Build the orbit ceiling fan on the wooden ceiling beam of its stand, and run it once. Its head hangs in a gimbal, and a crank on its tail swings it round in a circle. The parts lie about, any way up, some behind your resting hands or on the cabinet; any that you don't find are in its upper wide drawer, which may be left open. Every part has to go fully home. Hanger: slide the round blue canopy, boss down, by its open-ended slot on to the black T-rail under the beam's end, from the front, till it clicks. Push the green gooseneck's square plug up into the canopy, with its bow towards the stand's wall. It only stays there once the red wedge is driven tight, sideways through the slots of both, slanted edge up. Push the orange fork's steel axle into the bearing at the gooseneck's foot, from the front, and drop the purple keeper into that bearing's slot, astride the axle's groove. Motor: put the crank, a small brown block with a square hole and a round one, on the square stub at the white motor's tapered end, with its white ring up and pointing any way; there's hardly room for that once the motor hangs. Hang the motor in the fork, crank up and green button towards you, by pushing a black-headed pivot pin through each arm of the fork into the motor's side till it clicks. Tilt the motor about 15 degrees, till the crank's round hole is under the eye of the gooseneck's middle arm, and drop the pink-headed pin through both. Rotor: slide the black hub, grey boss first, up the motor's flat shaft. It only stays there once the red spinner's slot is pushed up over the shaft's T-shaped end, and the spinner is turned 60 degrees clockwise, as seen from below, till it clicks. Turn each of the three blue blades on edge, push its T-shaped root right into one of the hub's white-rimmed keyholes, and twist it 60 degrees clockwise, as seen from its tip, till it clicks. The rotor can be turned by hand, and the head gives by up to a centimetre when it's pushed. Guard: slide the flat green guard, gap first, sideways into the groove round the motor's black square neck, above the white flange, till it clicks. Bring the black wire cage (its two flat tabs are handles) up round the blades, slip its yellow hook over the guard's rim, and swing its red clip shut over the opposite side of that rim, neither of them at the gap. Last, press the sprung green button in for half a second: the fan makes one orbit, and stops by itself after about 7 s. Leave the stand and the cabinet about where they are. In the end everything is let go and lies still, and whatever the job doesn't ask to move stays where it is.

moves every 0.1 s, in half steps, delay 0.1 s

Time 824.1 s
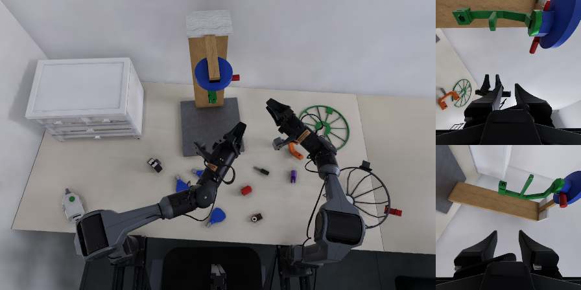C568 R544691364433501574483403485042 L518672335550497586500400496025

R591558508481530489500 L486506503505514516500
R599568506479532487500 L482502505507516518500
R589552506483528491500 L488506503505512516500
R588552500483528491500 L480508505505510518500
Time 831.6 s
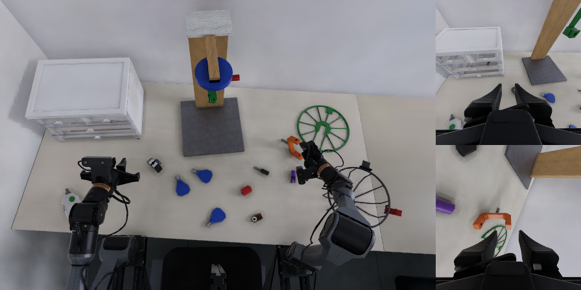C568 R584741345475557578466419549042 L425700318503560580600500497025

L502504500
L502504500
R500498500 L502504500
R498498502 L504504500
L504504500
L502504500
R496498502 L502504500
R496498502 L502504500
R496498502 L502504500
R496500502 L502504500
R496498502 L502504500
L504504502
L502504502
L502504500
L502504500
L504504500
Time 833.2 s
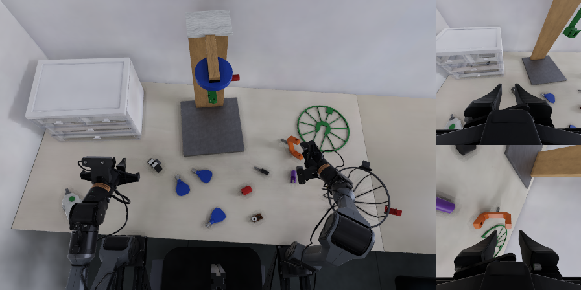C568 R585741345476557578467419549042 L425700318503560580600500497025

L504504500
L502504500
L502504500
L502504500
R497510516 L502504500
R492520533502498500500 L502504502
R493528541 L502504502
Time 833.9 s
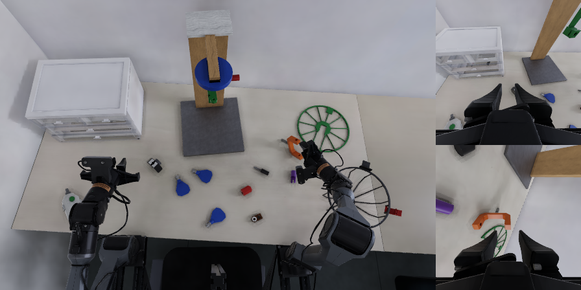C568 R583741346475557578467419549042 L425700318503560580600500497025

R497530540 L502504500
R500524528 L502504500
R500520524 L504504500
R499518522 L504504500
